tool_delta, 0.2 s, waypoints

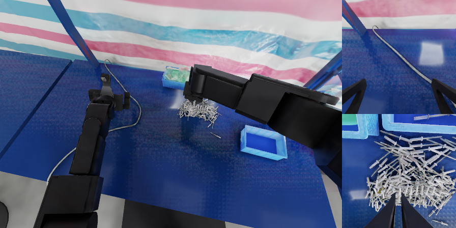R 105 544 374, 1 100 -1, 98 -1 -21, 8. L -233 507 393, -6 52 85, 99 13 -1, 99. Base. Camera 584, 1 86 50, 100 -1 0

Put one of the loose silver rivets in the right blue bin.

R499501504500500502499 L500500500 B500500500
